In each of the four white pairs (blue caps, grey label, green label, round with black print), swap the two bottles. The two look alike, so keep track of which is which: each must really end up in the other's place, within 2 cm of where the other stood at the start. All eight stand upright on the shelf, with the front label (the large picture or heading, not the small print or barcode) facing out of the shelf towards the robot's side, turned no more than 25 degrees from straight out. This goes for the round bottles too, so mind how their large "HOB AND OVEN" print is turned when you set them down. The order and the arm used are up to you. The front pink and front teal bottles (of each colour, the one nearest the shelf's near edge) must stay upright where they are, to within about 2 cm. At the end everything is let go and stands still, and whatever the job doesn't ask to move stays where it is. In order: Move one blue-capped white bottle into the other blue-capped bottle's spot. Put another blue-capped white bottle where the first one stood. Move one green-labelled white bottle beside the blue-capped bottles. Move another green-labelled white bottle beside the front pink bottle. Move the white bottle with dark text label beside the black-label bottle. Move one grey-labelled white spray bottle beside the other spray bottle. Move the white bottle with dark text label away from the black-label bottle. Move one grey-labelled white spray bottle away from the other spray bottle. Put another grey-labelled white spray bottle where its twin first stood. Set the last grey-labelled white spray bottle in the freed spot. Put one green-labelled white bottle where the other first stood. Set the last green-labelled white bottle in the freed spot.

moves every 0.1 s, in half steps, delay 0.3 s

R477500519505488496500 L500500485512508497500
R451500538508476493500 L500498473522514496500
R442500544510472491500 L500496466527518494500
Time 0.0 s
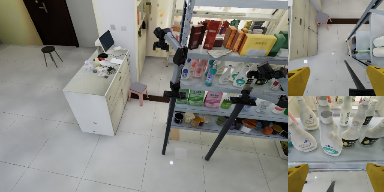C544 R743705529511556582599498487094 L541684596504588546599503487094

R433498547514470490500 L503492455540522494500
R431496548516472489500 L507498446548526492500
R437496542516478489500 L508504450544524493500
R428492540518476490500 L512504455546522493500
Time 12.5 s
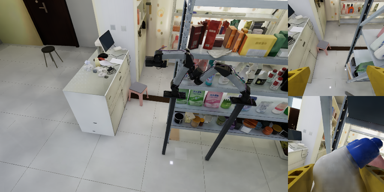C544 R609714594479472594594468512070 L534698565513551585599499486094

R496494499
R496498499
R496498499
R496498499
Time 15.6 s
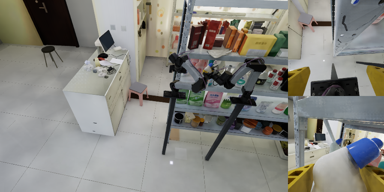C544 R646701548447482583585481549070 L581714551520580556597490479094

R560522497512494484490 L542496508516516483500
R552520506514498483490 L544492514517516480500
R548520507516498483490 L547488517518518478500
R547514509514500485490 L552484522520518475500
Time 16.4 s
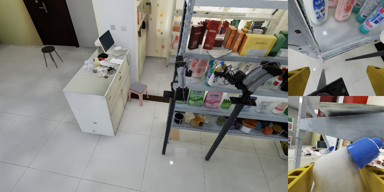C544 R666692546443467576582477552070 L599718546553572546580475446094

R488552503494500481490 L546466543523496470500
R492552507492502481490 L550464542525498472500
R492552507492502481490 L552460543525496472500
R493546506493502483490 L546462549525488472500
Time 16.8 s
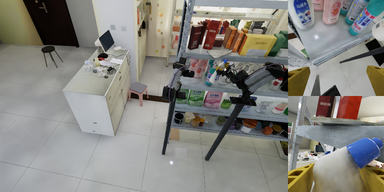C544 R668689546444463574583476551070 L605720547563565543574468441094

R495534506494502487490 L544462550525486472500
R499518504496502495490 L543462552526484474500
R501504504 L541460553526482474500
R503498503 L540456557527478473500
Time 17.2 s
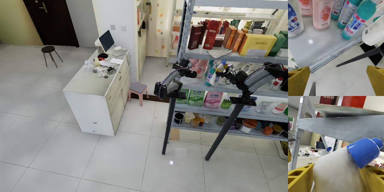C544 R667695546441470575580471552070 L613721549569558542568466436094

R505494503 L541456561529476473500
R505492503 L538452566532472474500
R505492503 L538448570533468471500
R504492501 L533442578537460470500
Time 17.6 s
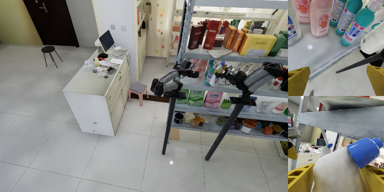C544 R667696546440472575580469552070 L619722553571551548569466436094

R504492501 L529442583539454470500
R504492501 L520442588541450469500
R502494499 L512440588541448469500
R502496499 L499438588541448471500
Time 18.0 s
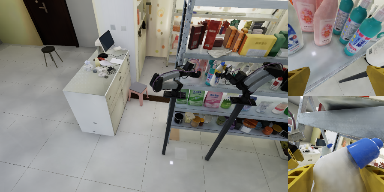C544 R667696546441471575580470551070 L624723561566544561575471440094

R502496499 L493434583541448471500
L482432580540446472500
L473434579540446472500
L466432575538446472500
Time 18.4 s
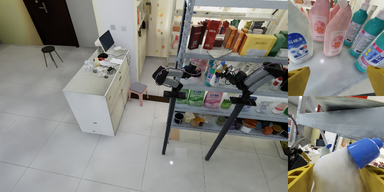C544 R667696547441471576581471551070 L626724572552534578585477453094

L460434570536448473500
L466434554532458474500
L474448539523470481500
L479460527517478487500
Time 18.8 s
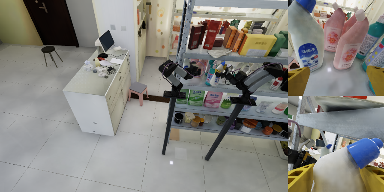C544 R667696547442471576581471551070 L624724582534524591593481470094

L483476522512484492500
L487484519509486495500
L489486518507488496500
L489486518507488496500
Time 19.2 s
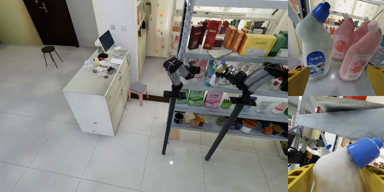C544 R668695546442470576581471551070 L622723586526518595595481477094

L491486517507490496500
L492486517508490498500
L492480515509490495500
L493474512508492493500
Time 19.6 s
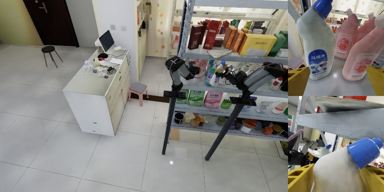C544 R668695546442470576581471551070 L621726587523520595597484480094

L493468512510492491500
L493468512510492491500
L495468510510492491500
L495468510510492491500
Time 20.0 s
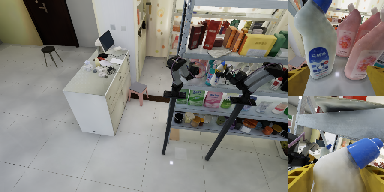C544 R668695546442470576581471551070 L621727588522522595597486480094

L497470509510494491500
L498474507508496491500
L499480504505496494500
L501488502
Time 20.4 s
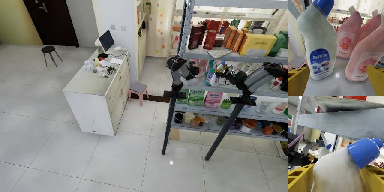C544 R668695546442470576581471551070 L620726589521519596597485482094

L500494500
L502502499
L501506498
L501506498
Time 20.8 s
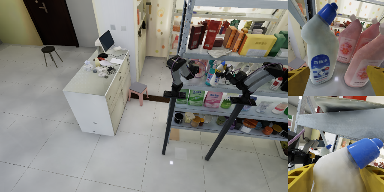C544 R668695546442470576581471551070 L620723590519516597597482484094

L501506498
L501506498
L502506499
L500504500
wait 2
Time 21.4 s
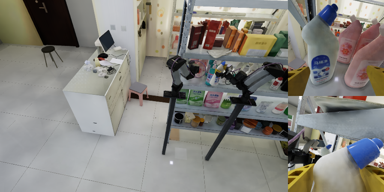C544 R668695546442470576581471551070 L620723590519516597597482484094

hold
hold
hold
L487480520510488493500
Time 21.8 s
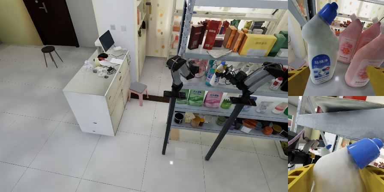C544 R668695546442470576581471551070 L620723590519517597597483484094

L473460541519476486500
L467460556525464484500
L464462561526458484500
L472468552523464487500
L473470543519470488500
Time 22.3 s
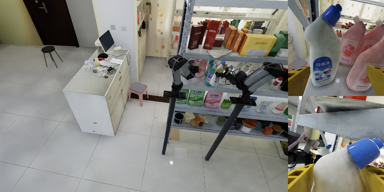C544 R668695546442470576581471551070 L617722594511513599598481491094

L477468534517476489500
L479476529514480492500
L483484528512484497500
L483490528510484497500
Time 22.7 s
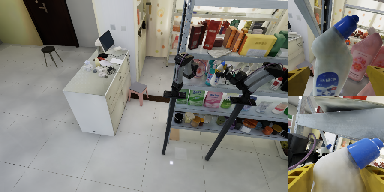C544 R668696546442471576581471551070 L615720602496505600597477505094

L487492519508488498500
L488492516508490498500
L488494516506492498500
L487496519506490500500
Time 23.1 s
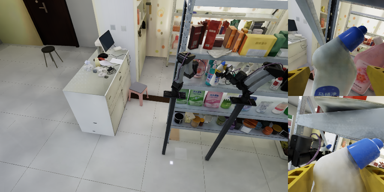C544 R668696546442471576581471551070 L613718606489501599596475511094

L489498520506490500500
L491498517504490501500
L489498518504490499500
L489496512504494499500
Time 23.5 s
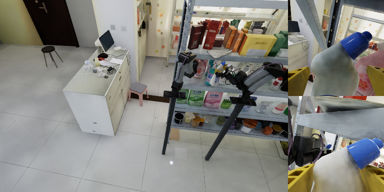C544 R668696546442471576581471551070 L613717609485498599595473514094

L490502507
L492506502
L494506502
L494508502
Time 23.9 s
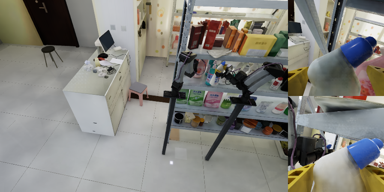C544 R668696546442471576581471551070 L612716611482496598594471516094

L494508502
L496508501
L498504499
L498504499
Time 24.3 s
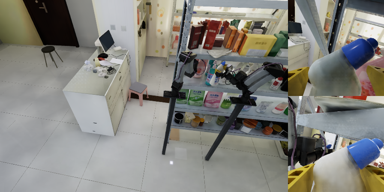C544 R668696546442471576581471551070 L612716611482496598594471517094

hold
hold
L498504499
L499504498
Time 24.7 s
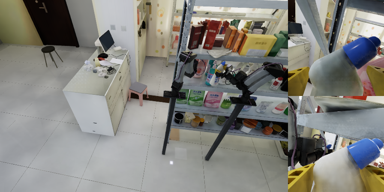C544 R668696546442471576581471551070 L611716611481496598594472517094

hold
hold
L500502500498500501460
L500502500498500501460
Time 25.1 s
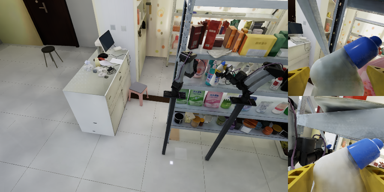C544 R668696546442471576581471551070 L611717611481496598595472517094

L502502499500500500469
L502500499500500500474
L502500499500500500474
L502500499500500500474
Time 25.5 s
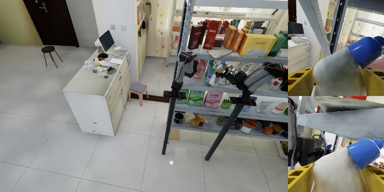C544 R668696546442471576581471551070 L611717611480496598594472518072

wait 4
L502492501
L503482503498500501490
L502476501
L500472500500500500490
L500472500
L501472502505500496490
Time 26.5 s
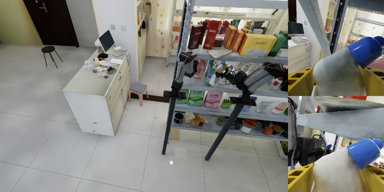C544 R668696546442471576581471551069 L611717611480497598595473518072

L502472501507502496490
L502472501507502496490
L502472501507500496490
L502472499507500494490
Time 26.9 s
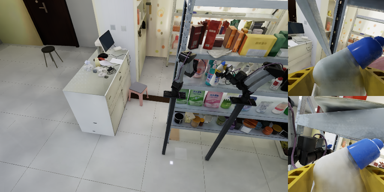C544 R668696546442471576581471551069 L611717611481498598595475518072

L502474499507500496490
L501474502507500494490
L501476502508500493490
L502476501508500491490
L502476501508500491490
L502478501507500489490
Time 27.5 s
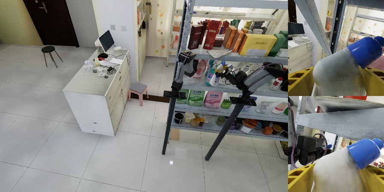C544 R668696546442471576581471551069 L611717611481499598596477519072

L501480502507500489490
L501484502506500492490
L500490500504500493490
L500492500505500494490
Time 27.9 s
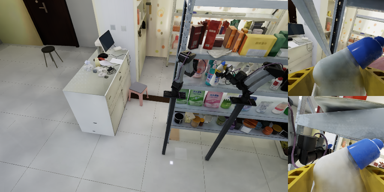C544 R668696546442471576581471551069 L611715611481498598595476518072

L500494500505500494490
L500494500
hold
hold
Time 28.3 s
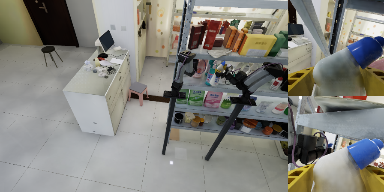C544 R668696546442471576581471551069 L611714611480497598595474518072

hold
L500504500
L500504500
L500504500
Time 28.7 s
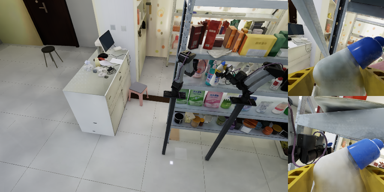C544 R668696546442471576581471551069 L611713611480496598594472518072

L508504477498510509490
L513504452498520515490
L516506426497528518490
L516508412495532518490
L514508421495528512490
L512518430493524511490
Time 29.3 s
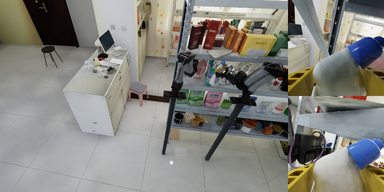C544 R668696546442471576581471551069 L612714606486496599596475512071

L510530443491520511490
L506536450489516512490
L502536458489512512490
L501532462488510510490
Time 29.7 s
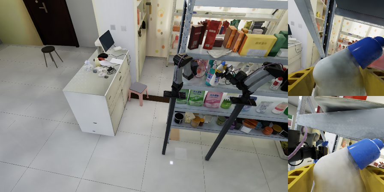C544 R668696546442471576581471551069 L615711594501494600597474498071

L502530464490510509490
L502530466490510509490
L501534468489510512490
L500534471489510512490
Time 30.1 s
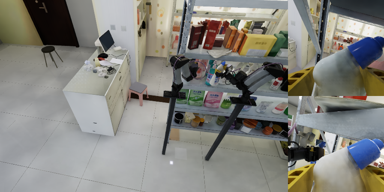C544 R668696546442471576581471551069 L617711588508496600596473491071

L500534473489510514490
L500536473489508514490
L500538473490508515490
L500536473490508515490
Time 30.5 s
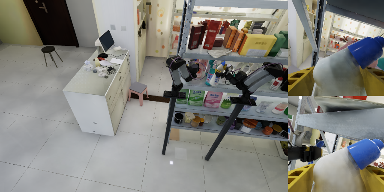C544 R668696546442471576581471551069 L618711583514497599594470486071

L498534473492508515490
L499532475492508515490
L499534475492510517490
L499534475491510519490
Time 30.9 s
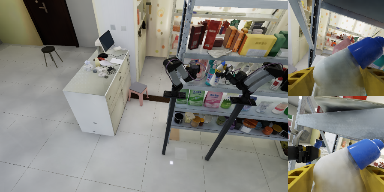C544 R668696546442471576581471551069 L620711579520498598593470480071

L497534476493510519490
L499534477493510519490
L500534479494510521490
L502534479494512521490
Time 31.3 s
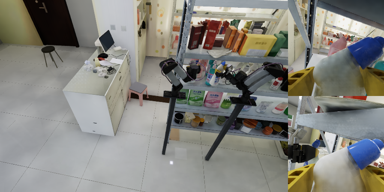C544 R668696546442471576581471551069 L621710575526499596592469475071

L503530476494514521490
L507526475496516520490
L511518474496518520490
L513510473496522520490
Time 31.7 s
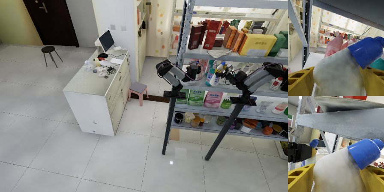C544 R668696546442471576581471551069 L622709572532500595590469470071

L512506469496524520490
L511498467497526518490
L511496467497528518490
L509498468497528520490
